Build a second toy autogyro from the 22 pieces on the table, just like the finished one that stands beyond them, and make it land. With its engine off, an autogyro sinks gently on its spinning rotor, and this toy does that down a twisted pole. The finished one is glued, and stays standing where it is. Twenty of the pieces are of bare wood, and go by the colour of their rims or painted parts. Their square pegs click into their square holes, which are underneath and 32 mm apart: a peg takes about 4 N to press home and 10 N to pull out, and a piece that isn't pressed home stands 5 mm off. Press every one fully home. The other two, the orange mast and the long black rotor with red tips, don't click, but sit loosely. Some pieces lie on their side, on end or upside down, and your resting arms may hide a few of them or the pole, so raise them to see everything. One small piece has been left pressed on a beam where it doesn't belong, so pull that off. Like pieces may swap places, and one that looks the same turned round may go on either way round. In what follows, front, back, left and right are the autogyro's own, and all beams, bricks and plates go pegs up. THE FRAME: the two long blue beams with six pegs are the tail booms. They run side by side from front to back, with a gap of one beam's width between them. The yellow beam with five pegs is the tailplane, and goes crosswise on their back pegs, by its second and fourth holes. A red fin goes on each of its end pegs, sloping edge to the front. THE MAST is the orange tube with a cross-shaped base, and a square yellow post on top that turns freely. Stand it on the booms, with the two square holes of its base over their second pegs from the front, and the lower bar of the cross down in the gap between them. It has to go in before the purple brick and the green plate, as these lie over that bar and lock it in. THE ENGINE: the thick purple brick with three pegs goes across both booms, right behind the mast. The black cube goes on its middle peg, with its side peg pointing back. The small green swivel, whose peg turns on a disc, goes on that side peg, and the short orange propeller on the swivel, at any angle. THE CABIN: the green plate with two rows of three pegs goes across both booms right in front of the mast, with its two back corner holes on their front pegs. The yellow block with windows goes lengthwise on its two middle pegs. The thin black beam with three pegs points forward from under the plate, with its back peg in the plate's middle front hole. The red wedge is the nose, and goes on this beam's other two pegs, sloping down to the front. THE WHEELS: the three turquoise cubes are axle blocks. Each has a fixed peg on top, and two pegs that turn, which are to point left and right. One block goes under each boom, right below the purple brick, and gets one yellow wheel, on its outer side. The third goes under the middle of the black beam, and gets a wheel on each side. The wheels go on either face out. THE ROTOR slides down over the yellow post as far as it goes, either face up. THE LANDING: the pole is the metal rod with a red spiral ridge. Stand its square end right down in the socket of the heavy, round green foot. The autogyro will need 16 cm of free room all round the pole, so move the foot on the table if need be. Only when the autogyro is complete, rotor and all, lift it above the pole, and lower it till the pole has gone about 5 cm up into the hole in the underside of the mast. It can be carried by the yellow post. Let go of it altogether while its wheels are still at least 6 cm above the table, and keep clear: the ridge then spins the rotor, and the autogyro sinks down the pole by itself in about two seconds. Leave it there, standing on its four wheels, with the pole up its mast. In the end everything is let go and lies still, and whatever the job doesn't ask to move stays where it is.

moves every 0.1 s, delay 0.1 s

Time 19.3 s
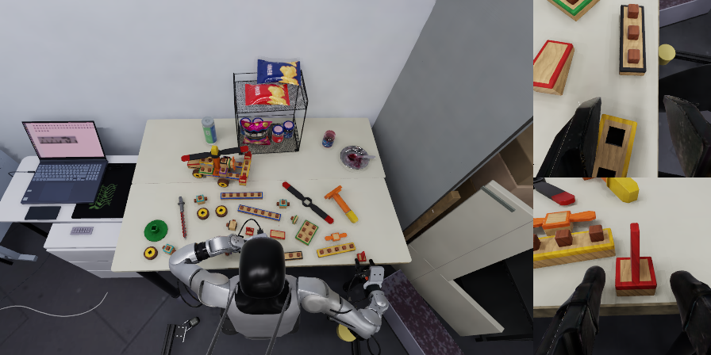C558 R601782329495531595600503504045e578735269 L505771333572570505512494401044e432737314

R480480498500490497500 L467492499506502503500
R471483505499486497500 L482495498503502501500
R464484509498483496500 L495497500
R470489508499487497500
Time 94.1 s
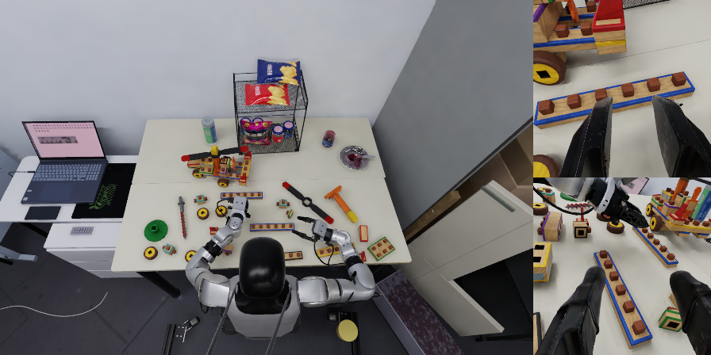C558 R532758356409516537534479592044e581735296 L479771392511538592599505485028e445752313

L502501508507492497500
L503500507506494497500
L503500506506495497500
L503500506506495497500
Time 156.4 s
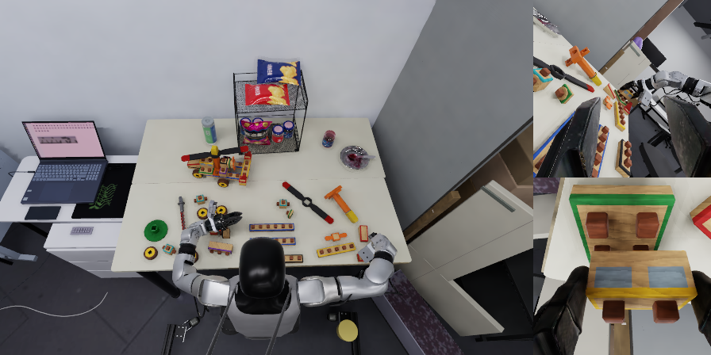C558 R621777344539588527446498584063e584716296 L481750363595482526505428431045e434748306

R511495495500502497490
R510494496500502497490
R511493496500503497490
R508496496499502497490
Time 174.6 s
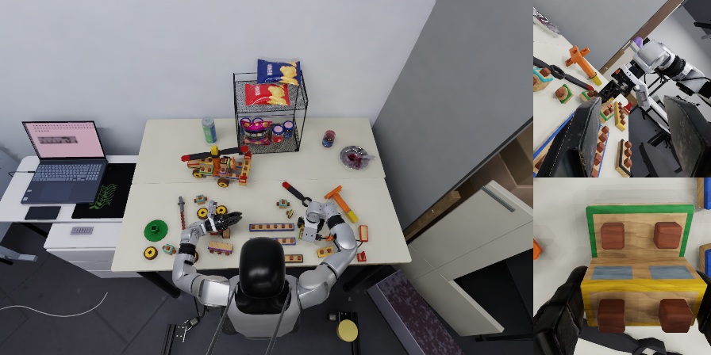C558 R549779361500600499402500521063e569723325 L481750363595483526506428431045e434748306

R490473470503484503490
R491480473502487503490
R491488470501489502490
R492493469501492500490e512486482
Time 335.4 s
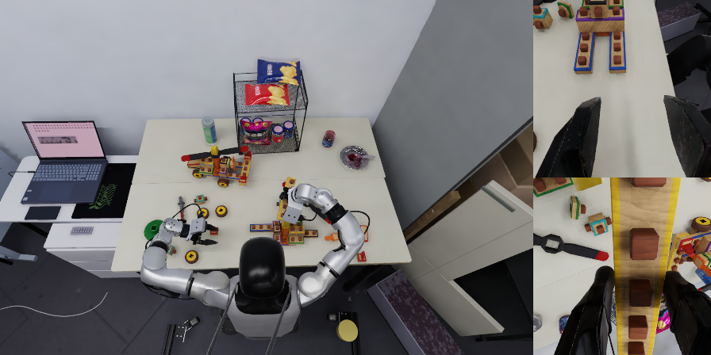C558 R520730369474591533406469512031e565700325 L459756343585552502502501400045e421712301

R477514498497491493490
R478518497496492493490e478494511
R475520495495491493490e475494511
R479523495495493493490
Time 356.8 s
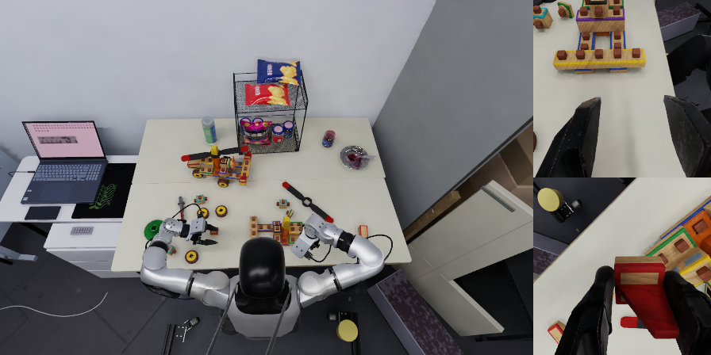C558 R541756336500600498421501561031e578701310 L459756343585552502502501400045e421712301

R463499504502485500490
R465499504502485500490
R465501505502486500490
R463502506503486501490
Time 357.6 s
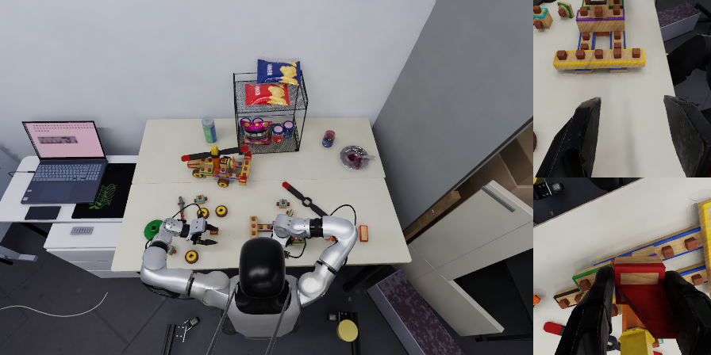C558 R516759337501600498404502530031e560702329 L459756343585552502502501400045e421712301

R466511506502487501490
R465513507502486501490
R465514506502486501490
R476509506503491502490
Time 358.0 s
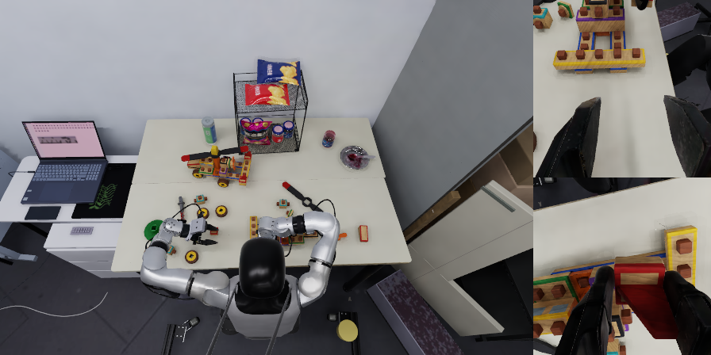C558 R504765337502600497401502513031e548705335 L459756343585552502502501400045e421712301

R482508506503493502490
R484509504502494501490e484502502
R483510503501493501490e483503502
R487507503502495501490
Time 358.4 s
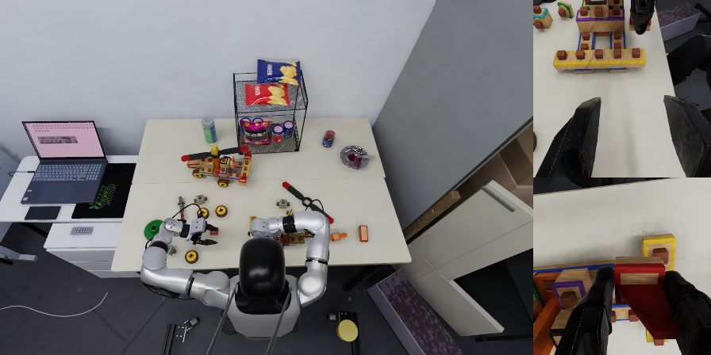C558 R498769338502600498400502504031e542708337 L459756343585552502502501400045e421712301

R488505503502495502490
R489504502502496501490
R490503502501496501490
R490502502501496501490
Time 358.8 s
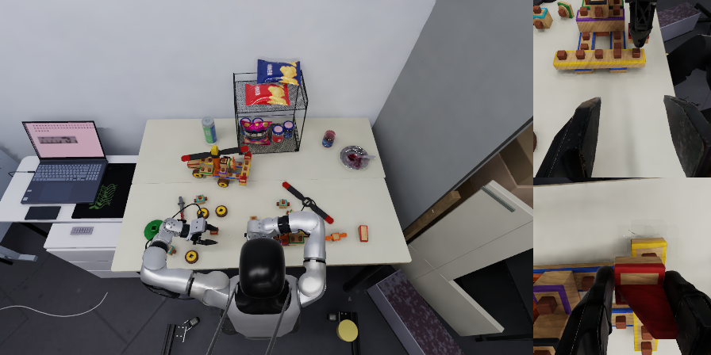C558 R495773339502600498400502500031e538710338 L459756343585552502502501400045e421712301

R490502502501496502490
R490502501502496502490
R493500501502497501490
R495498501
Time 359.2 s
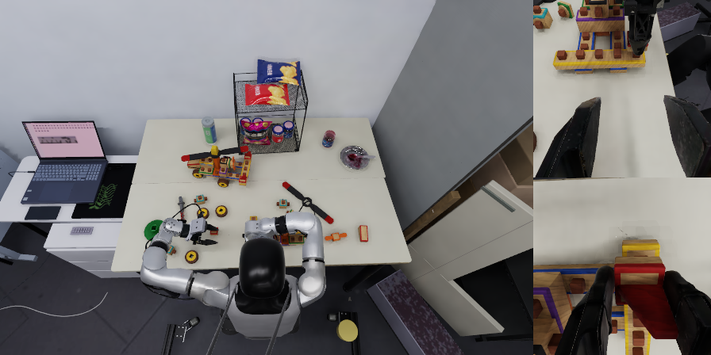C558 R493774339502600498400502498031e536711338 L459756343585552502502501400045e421712301

R496496501
R496496500
R496496500
R495496500
R496496500
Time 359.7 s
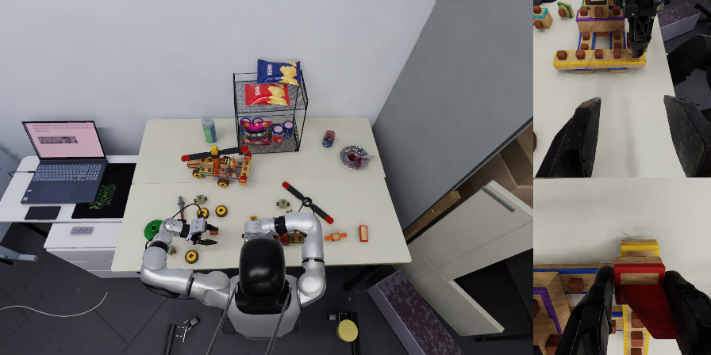C558 R493775339502600499400502497031e535711338 L459756343585552502502501400045e421712301

R497497500
R498498500
hold
hold
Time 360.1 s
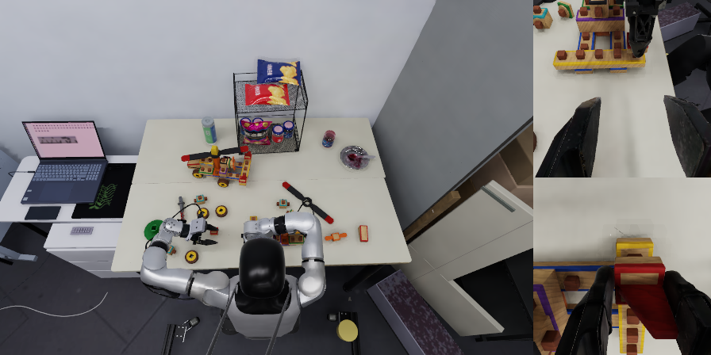C558 R492774339501600500400501496031e535711338 L459756343585552502502501400045e421712301

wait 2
R501502499499499502490
R502505498499497504490
R502506498499498504490
R502506498
R502505499
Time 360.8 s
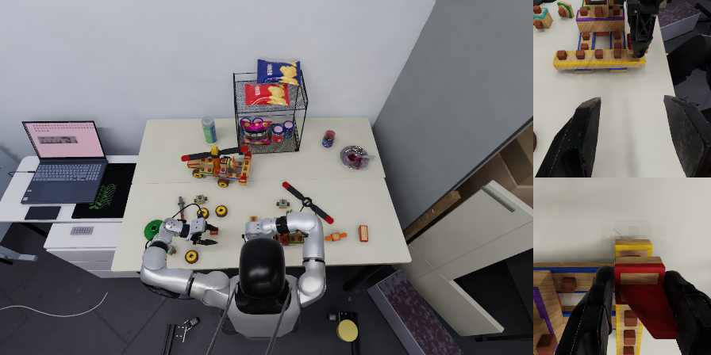C558 R492775339497600499400497494031e537711338 L459756343585552502502501400045e421712301

R502505500
R502504500
R502503500
R502503500
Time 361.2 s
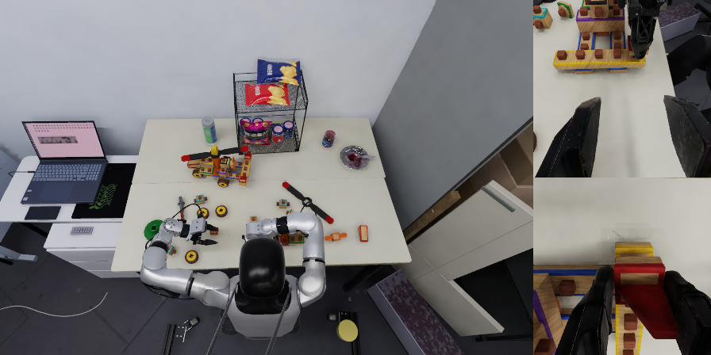C558 R492775339497600499400497493031e537712338 L459756343585552502502501400045e421712301

R502502499
R502502500
hold
hold
hold
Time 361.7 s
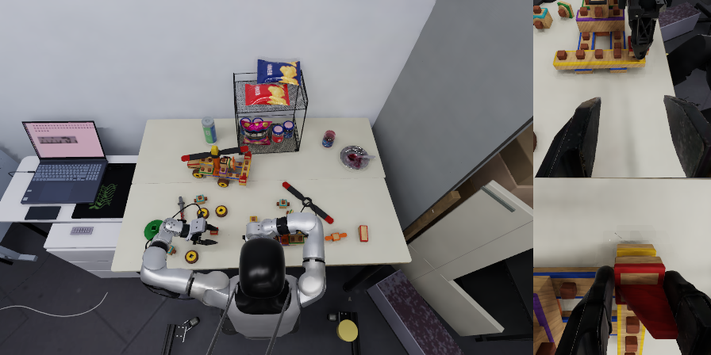C558 R492776339497600499400497494031e537712338 L459756343585552502502501400045e421712301

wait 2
R500501500
R500502500
R500502500
R499502499
R498502498
R498502499
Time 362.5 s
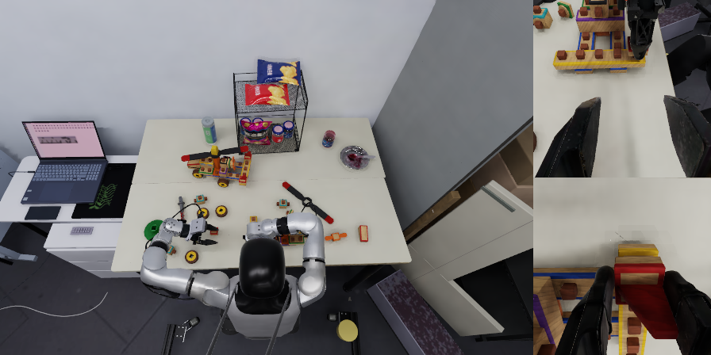C558 R492777339497600499400497494031e537713338 L459756343585552502502501400045e421712301

R499502500
hold
R501501500
R502501500
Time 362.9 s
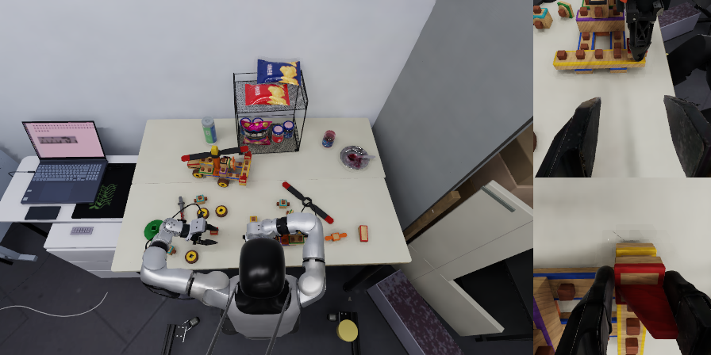C558 R492777339496600499400496494031e537713338 L459756343585552502502501400045e421712301

R502501500
R502501499
R502500498
R502500498
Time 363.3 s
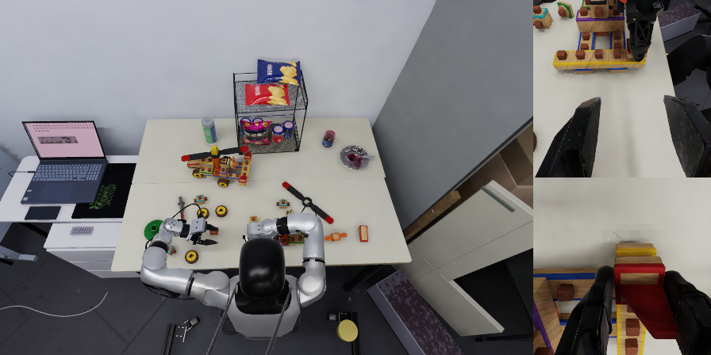C558 R492777339496600499400496494031e537713338 L459756343585552502502501400045e421712301

R501501497
R500501498
R499501499
R500502499
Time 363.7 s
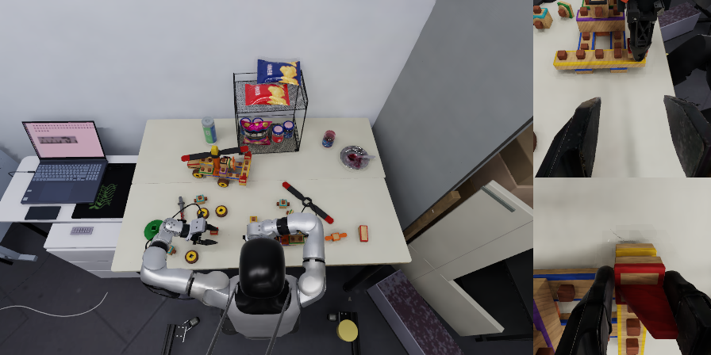C558 R492777339496600499400496495031e537713338 L459756343585552502502501400045e421712301

R500503500
hold
hold
hold
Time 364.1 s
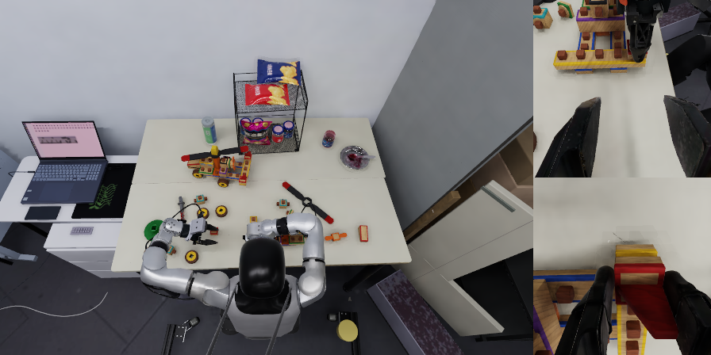C558 R492778339496600499400496494031e537713338 L459756343585552502502501400045e421712301

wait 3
R501503499
R501506498
R501507498499500499490
R502509498
R503511497
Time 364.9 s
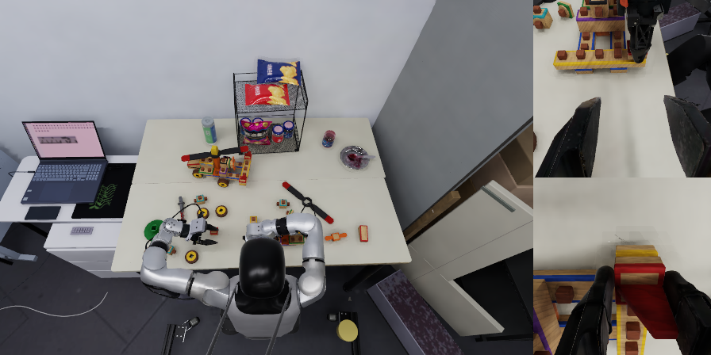C558 R492778339497600499400497493031e537714338 L459756343585552502502501400045e421712301

R502511497
R502509497
R502508497
R502508497
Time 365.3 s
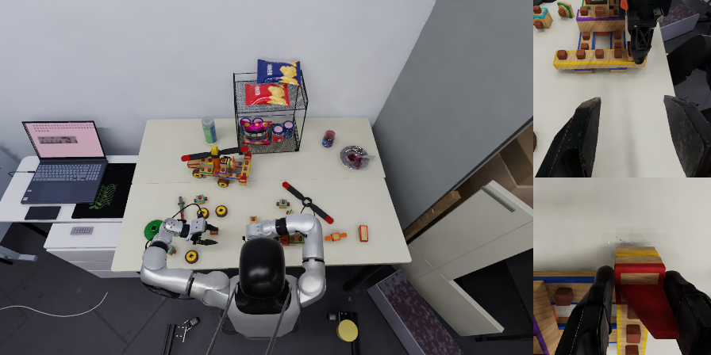C558 R492779339497600499400497493031e536714338 L459756343585552502502501400045e421712301

R502507497
R502507497
R502506497
R502506497
R502506497
R502506497
R502506497
R502506497
R502506497
R502506497
R501503498 L494508509500500508474
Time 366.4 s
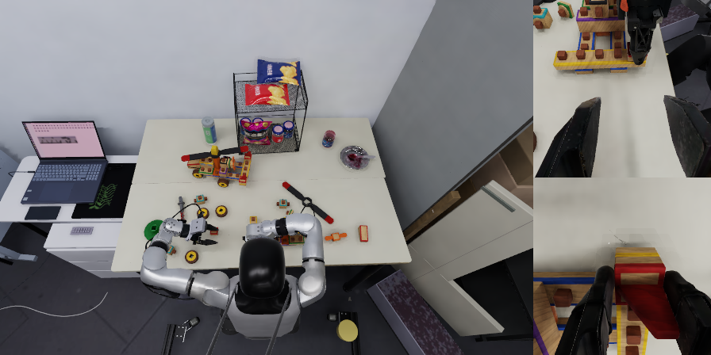C558 R492779339497600499400497493031e536714338 L459756343585552502502501400045e421712301

R500500499 L488516517499501515474
R500499499500500500490 L483522524500500521485
R499498500 L480523525500500522500
R499499500500500501515 L479523525500500522500
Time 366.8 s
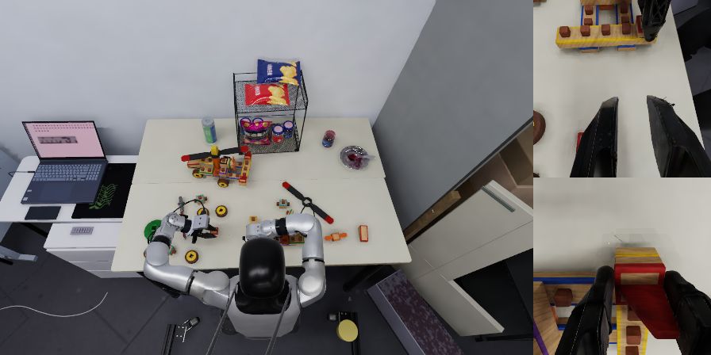C558 R492779339497600499400497493031e536714338 L456761348576565500500500400020e423713306

R500499500500500500515 L479522526500499522500
R500490500500500500513 L478522525501499523500
R500482500 L477523525500499523500
R503469499 L483515517500499516500
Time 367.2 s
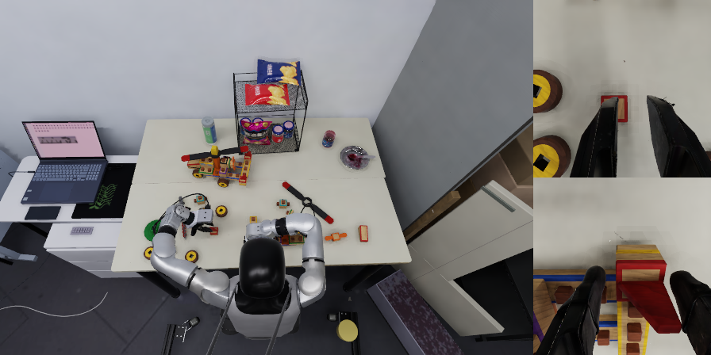C558 R492778340498600500400498493045e537713338 L450769357557582499499500400020e426715313

R506462498 L489506509501499508500
R506466497 L494499503501499503500
R511469495 L497498503
R519469497 L497498502
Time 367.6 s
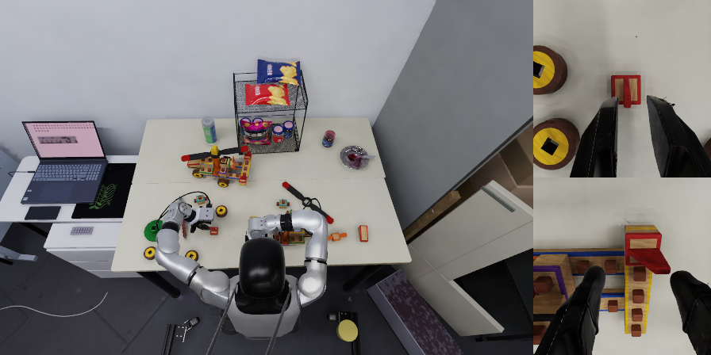C558 R495767340498600500400498494045e541706337 L448772359549587499499499400020e428716316

R521471497 L497498503
R526484496 L499498502
R530495496
R531500497
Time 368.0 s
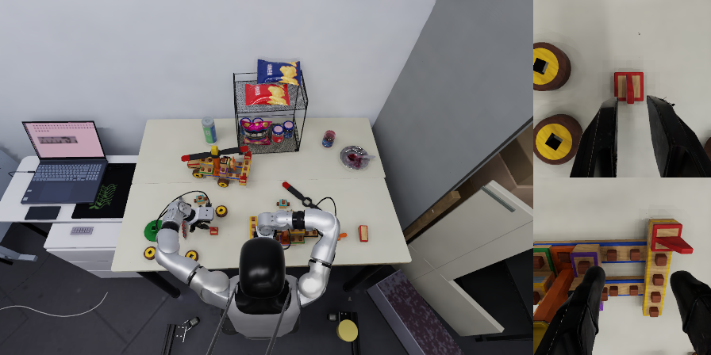C558 R504759340497600500400497495045e550702334 L447772360548588500500500400020e428716316

R519502497
R512507497
R510511498
R511512500
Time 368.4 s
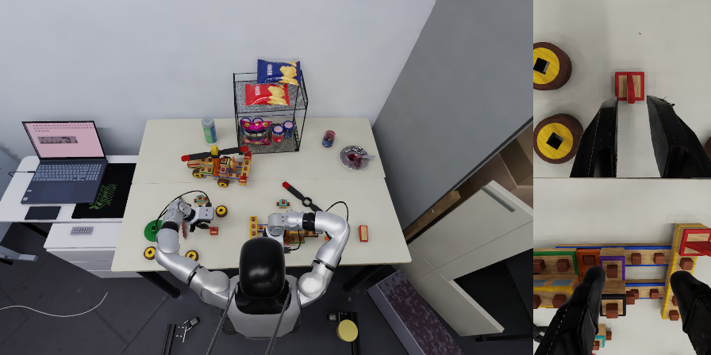C558 R511760340498600499400497494045e557702332 L447772360548588500500500400020e428716316

R509510500
R508508500
R507507499
R506507499
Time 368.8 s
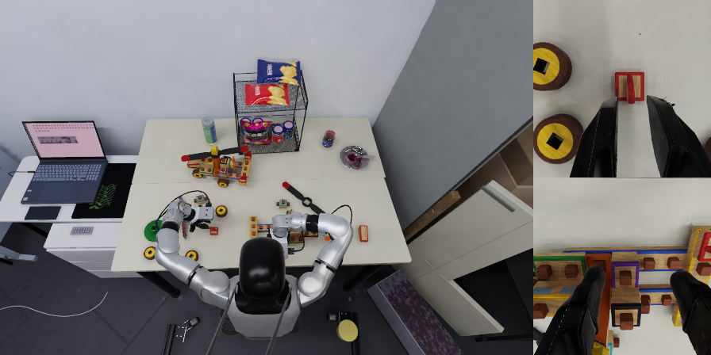C558 R515764340498600499400498494045e559704331 L447772360548588500500500400020e428716316

R505507499
R505506499
R504504499
R502502499
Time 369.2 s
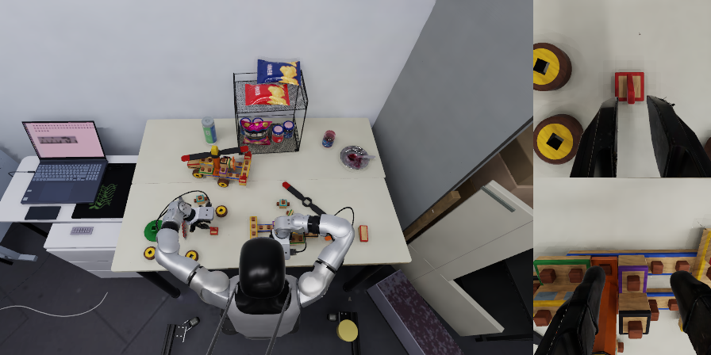C558 R517766340498600499400498494045e561705330 L447772360548588500500500400020e428716316

hold
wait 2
L502506500
L504512500
L507519500
